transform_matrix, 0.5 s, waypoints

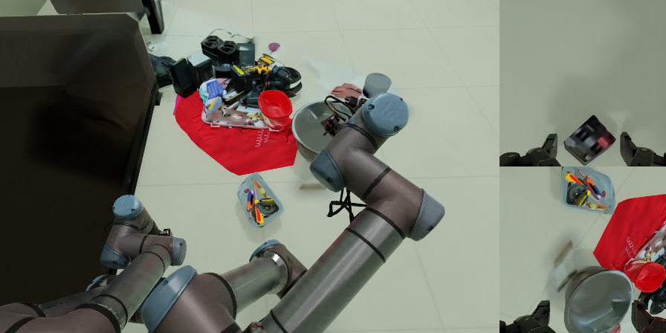R 368 -277 421, 47 -1 -88, 71 60 37, 88. L 226 321 15, 0 0 -100, -13 99 0, 71. Camera -135 -47 1066, 56 2 -83, 1 -100 -2
right matrix: -0.532 0.707 0.466 0.368 0.796 0.605 -0.008 -0.277 -0.288 0.367 -0.885 0.421; gripper: 0.088
left matrix: -0.992 -0.129 -0.004 0.226 -0.129 0.992 0.004 0.321 0.003 0.004 -1.000 0.015; gripper: 0.071

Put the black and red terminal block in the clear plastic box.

right matrix: -0.534 0.706 0.465 0.368 0.795 0.606 -0.007 -0.277 -0.287 0.366 -0.885 0.422; gripper: 0.087
left matrix: -0.992 -0.127 -0.004 0.225 -0.127 0.992 0.004 0.321 0.003 0.005 -1.000 0.033; gripper: 0.016
